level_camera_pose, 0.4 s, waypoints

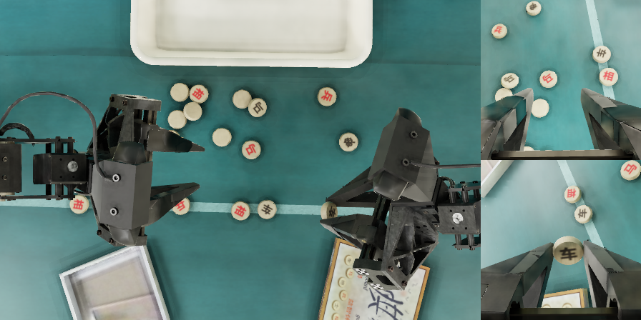R 98 745 -16, -74 68 -2, 35 41 84, 21. L -59 745 32, 80 60 2, -12 20 -97, 36. Camera 863, -1 100 5, 100 1 0
R524686246426568498535541584021 L485686258580560502488520403036

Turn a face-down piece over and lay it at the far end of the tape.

R537692245454589497538523590011 L482692266554584507510501401036
